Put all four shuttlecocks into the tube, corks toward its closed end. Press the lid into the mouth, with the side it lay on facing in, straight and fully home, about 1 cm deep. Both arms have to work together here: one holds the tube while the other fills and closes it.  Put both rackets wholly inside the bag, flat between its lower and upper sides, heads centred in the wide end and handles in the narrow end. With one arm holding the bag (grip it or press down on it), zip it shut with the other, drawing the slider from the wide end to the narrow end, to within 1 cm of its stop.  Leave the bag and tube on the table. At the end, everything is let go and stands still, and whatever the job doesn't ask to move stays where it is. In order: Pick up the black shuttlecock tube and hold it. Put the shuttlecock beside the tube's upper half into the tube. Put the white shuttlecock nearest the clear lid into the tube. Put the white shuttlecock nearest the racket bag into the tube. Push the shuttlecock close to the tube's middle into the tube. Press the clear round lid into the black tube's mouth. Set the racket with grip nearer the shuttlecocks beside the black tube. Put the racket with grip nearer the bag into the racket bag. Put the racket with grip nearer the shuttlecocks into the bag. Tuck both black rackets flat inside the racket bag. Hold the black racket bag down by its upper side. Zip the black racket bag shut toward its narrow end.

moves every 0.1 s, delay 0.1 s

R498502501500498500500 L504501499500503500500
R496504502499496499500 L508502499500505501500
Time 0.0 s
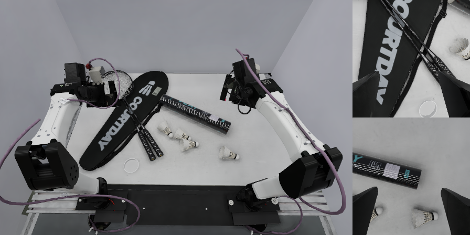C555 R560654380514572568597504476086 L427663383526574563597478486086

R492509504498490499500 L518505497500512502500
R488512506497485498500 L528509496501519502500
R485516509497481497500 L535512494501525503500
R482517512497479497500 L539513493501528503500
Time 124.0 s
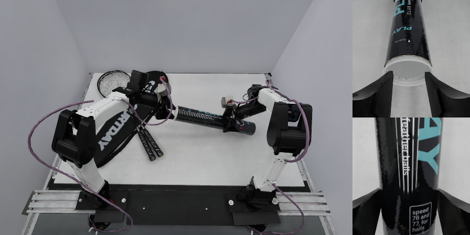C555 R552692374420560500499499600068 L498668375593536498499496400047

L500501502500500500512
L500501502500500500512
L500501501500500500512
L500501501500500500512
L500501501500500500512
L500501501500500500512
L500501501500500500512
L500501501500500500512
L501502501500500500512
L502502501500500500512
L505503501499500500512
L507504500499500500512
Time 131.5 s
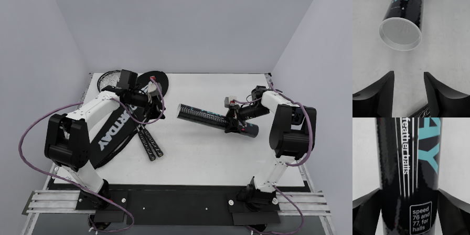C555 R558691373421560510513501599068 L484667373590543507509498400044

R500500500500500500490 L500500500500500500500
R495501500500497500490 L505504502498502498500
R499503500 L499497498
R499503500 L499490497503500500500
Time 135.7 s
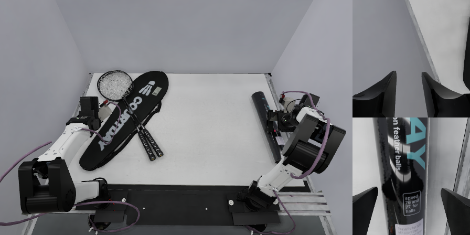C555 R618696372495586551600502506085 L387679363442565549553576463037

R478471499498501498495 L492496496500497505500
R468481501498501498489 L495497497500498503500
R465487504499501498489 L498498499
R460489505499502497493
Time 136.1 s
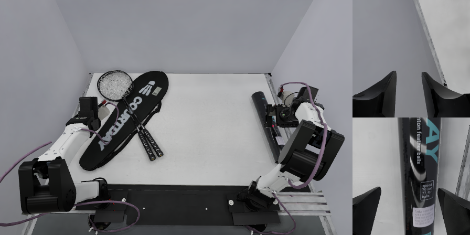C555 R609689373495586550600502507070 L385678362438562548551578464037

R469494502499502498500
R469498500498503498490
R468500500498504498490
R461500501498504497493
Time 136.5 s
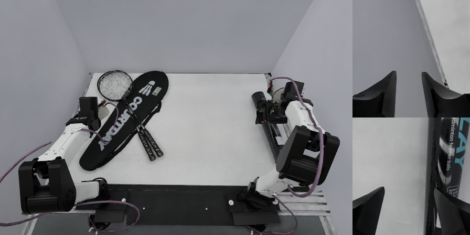C555 R598686374494586551600503507064 L385678362438562547551578464037

R467499502499502497500
R470497502500504497489
R471498502500505497489
R464498503500505497493
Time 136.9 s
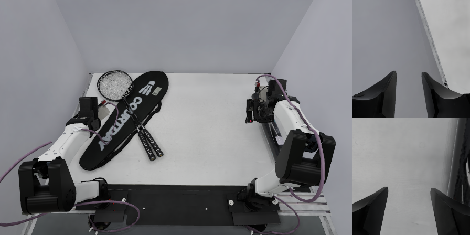C555 R585686376494587549600503507049 L385678362438562547551578464037

R470498503500503497500
R472497503501504497490
R472496505501505496490
R464494507501504496492
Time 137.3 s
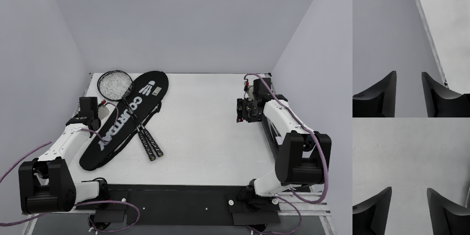C555 R574685376493587548600503508044 L385678362438562547551578464037

R470494507502503496500
R472493510502504497491
R472494512502505496491
R464494513502504496493
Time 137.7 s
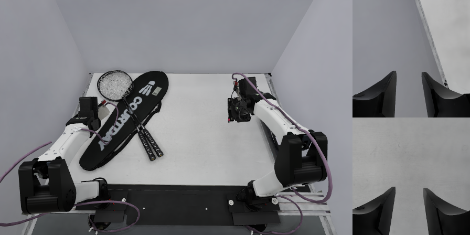C555 R562684376494587548600503508031 L385678362438562547551578464037

R469496511502503496500
R471499509503502497500
R471501509504502497500
R463501510505500497500
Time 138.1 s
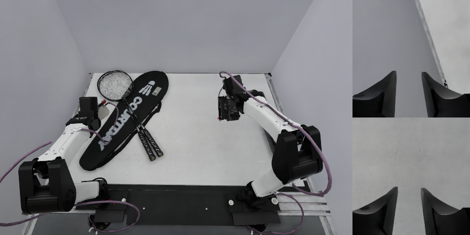C555 R552684377493587548600503509030 L385678362438562548551578464037

R467500511505499497500
R467499513508499498500
R466500515510498499500
R458501514511496499500
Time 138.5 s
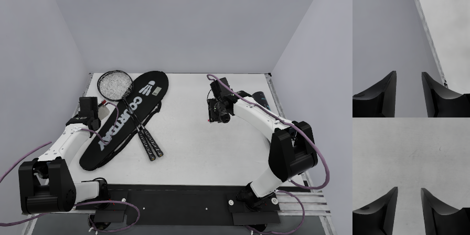C555 R540685376491587549599503514030 L385678362438562548551578464037

R465502514510497499500
R465503514509497499500
R464502515510498500500
R456503514511496500500
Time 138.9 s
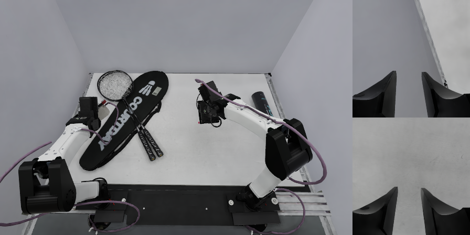C555 R529687375487585551598503521030 L385678362438562548551578464037

R462500514511496500500
R461498516512497501500
R460496517512497501500
R452497516513496502500
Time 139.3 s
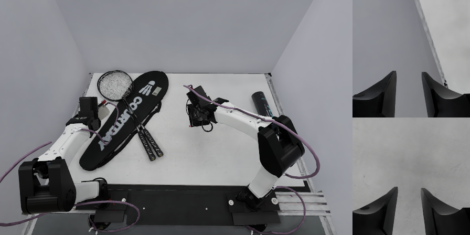C555 R519690374483583552596503527030 L385678362438562548551578464037

R460498515511496501500
R460498514511497501500
R459498516512497502500
R451498515513496502500
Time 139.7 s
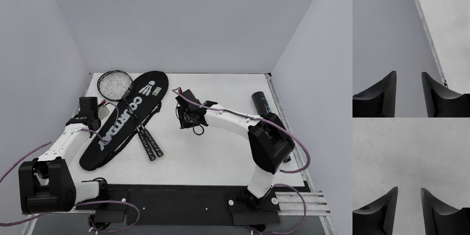C555 R508691374478581555594503534030 L385678362438563548551578464037

R458498512512496502500
R458498513511496502500
R457497514512497503500
R450497515513496503500
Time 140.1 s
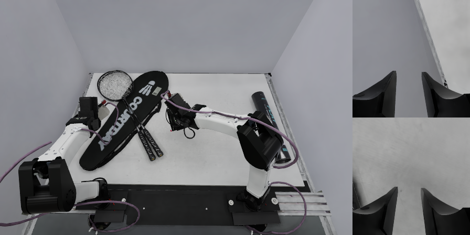C555 R496693374473578556591503541030 L385678362438563547551578464037

R458497512512496502500
R457498510511496502500
R456497512512496502500
R449497513513495503500
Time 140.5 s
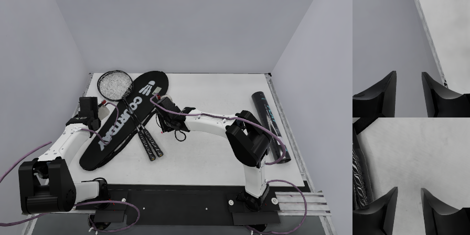C555 R483695374467575558589503546030 L385678362438563548551578464037

R458498510512495502500
R461498509511495502500
R465497510511496501500
R463495513511496502500
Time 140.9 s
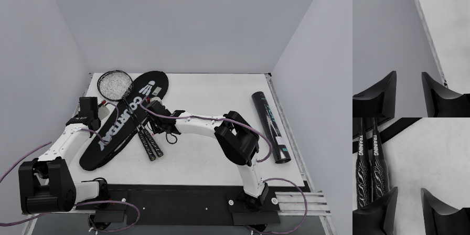C555 R473697374463572559586502552030 L385678362438563548551578464037

R465496510511496502500
R471497508510497501500
R476496508510498501500
R479495509509499501500
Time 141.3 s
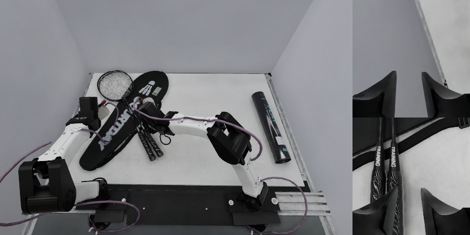C555 R465698374459570559583502556030 L385678362438563548551578464037

R480495509509499501500
R481495509509499501500
R481496509509499501500
R481496508508499501500
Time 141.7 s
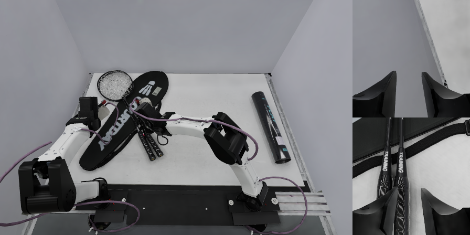C555 R462698375457568559582501558030 L385678362438563548551578464037

R482496508508499501500
R485495508508500501500
R488495508508500501500
R489495508507501501500
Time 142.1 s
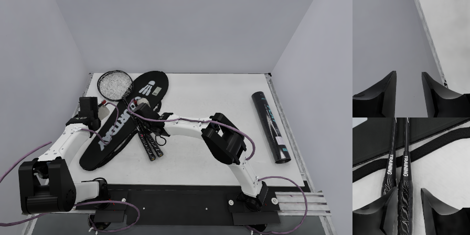C555 R460698375456568559581501559030 L385678362438563548551578464037

R490495508507501501500
R490496508507501500500
R491496507507501500500
R492496506506501501500
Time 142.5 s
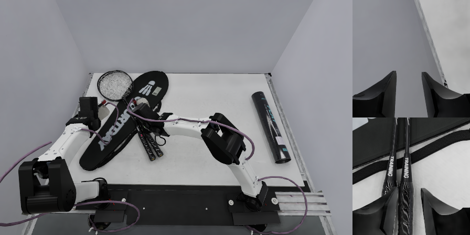C555 R458698376456566561581500558030 L385678362438563548551578464037

R495497504505500501500
R498497504
R500498503
hold
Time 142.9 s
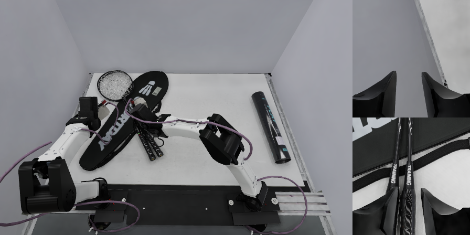C555 R457697377456563564581498558030 L385678362438563548551578464037

R502502499
R502503499
R502503499
R502503499
R502503499
R502503499
R502503499
R502503499
R499504503
R496506507
R489510518
R481510527500500500500
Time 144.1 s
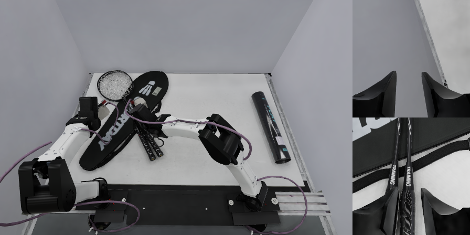C555 R456699377456563564581497558030 L385678362438563548551578464037

R477508536
R481508538501500501500
R490505528
R493509520
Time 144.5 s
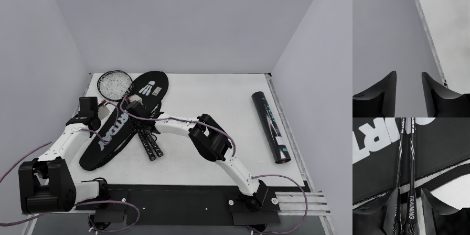C555 R449703388456561566582497557030 L385678362438563548551578464037

R493510515
R490508514
R494510511
R498510508
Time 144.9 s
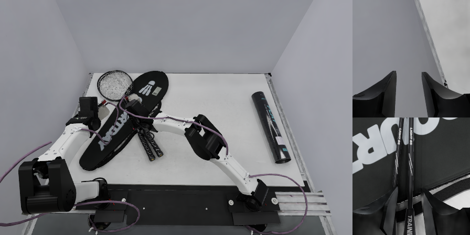C555 R446708392456561566582497558030 L385678362438563548551578464037

R499508506
R499511506
R500510505
R500512504498499499492
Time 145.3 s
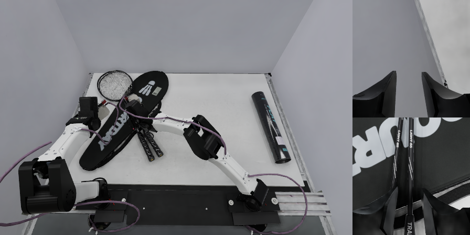C555 R445708393455560566581497558030 L385678362438563548551578464037

R501514502498499499492
R501516502498500499494
R502517501
R502517499498500497500
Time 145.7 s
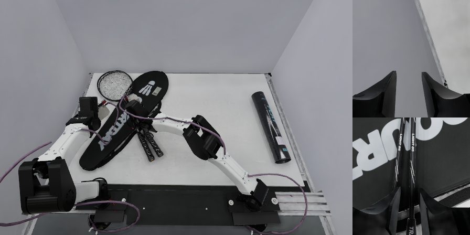C555 R444708393454559566581498558022 L385678362438563548551578464037

R503517499497500497500
R503517499497500497500
R504517499497500497500
R504517498497500497500
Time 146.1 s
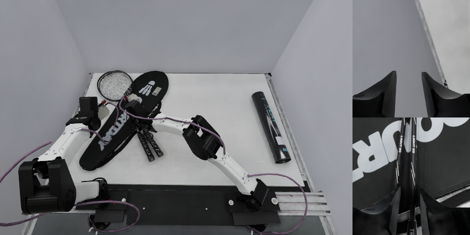C555 R444708393454559567581498558022 L385678362438563548551578464037

R504517498497500496500
R504516498497500496500
R505516497497500496500
R507516496497500496500
R508516495496500496500
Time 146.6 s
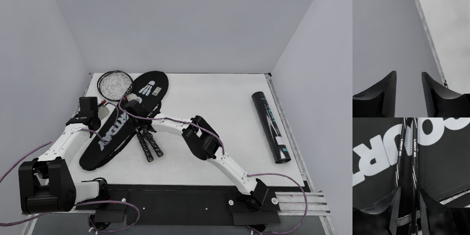C555 R443708394453558567581498558022 L385678362438563548551578464037

R508516495496500496500
R508516495497500496500
R508515495497500496500
R508515496497500496500
R508515496497500496500
R508515496497500496500
R509515497497500496494
R510515497497500496494
R511515498497500496493
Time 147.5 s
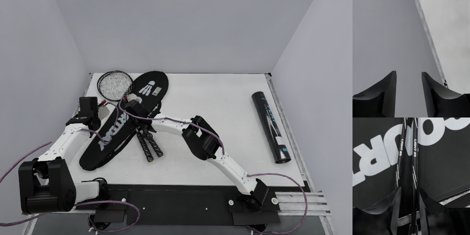C555 R443708394453557567581499559019 L385678362438563548551578464037

R513515499497501495500
R514515499497501495500
R515515499497501495500
R515515499497501494500
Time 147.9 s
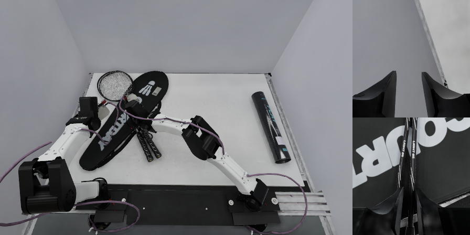C555 R442708394452557567581499559015 L385678362438563548551578464037

R515515499496501494500
R515515499496501494500
R515515499496501494500
R515515499496501494500
R515515499496501494500
R515515499496501494500
R515515499496501494500
R515515499496501494500
R515515499496501494500
R515515499496501494500
R515515499496501494500
R515515499496501494500
R500500500500500500500
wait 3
R501503500
R501505500
R501505500500500499486
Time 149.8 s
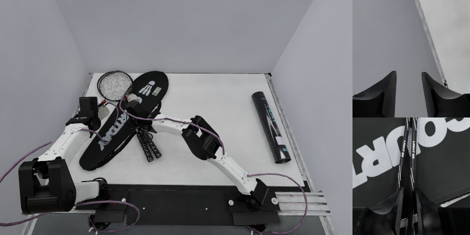C555 R442708394451556567581500559015 L385678362438563548551578464037

R501505500500500499486
R502505500500500499493
R502505500500500499494
R503505500500500499494
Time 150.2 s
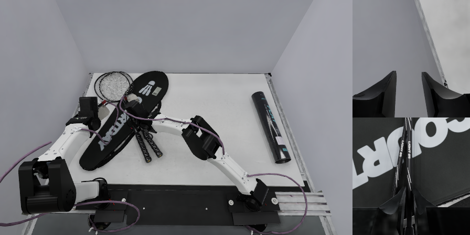C555 R442708394451556567581500559008 L385678362438563548551578464037

R502505500500500499494
R502505500
R502505500
R502505500
R502505500
R502505500
R503505500
R502505500
R502505500
R502505500
R502505500
R502505500
R502505500
R502505500
R502503500
R502500500
R502495500
R502489500
R501482498
R501474497
R504467494500501499494
R508461490
R522459487500504500494
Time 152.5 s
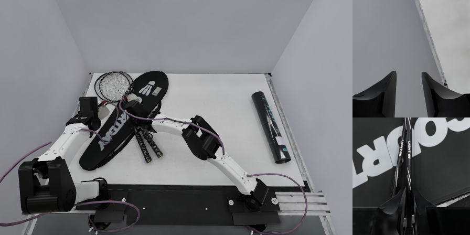C555 R442708394452557566581499559008 L385678362438563548551578464037

R535459484501506501494
R529458489502507503494
R529459494504508505494
R529459499506510507494
